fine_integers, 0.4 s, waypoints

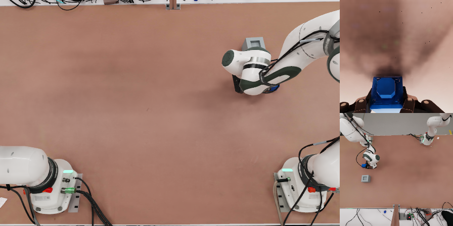R 434 66 26, 0 -72 -69, 100 3 -4, 47. Camera -94 546 1042, 36 1 -93, -2 -100 -2
43352,6552,2594,17104,17962,-7644,4696

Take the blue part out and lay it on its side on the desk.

44987,6934,2527,17148,17672,-7424,688
